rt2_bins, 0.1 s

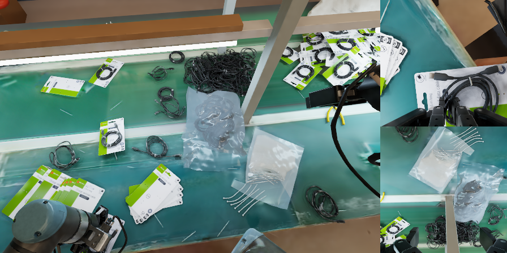R 376 -317 411, 47 2 -88, 0 100 3, 87. L 232 276 28, 0 0 -100, -83 56 0, 14. Camera 150 1 754, 51 -6 -86, -12 -99 0

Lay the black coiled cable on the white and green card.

0 128 128 128 128 128 128 0 128 128 127 128 128 128 255
